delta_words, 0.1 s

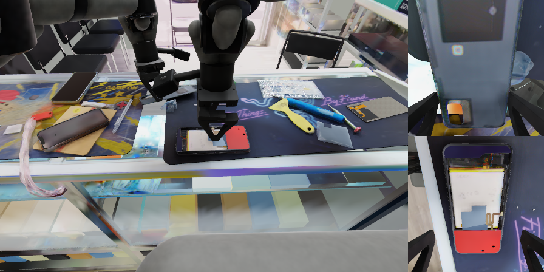R 21 285 311, -1 100 0, -4 0 100, 88. L -134 332 475, 10 97 -24, 37 -26 -89, 71. Base. Camera 356, 0 73 68, 100 0 0

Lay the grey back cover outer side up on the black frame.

R up 2 away 1 tipaway 0 open 1 L right 0 tipaway 0 close 5 B500500500
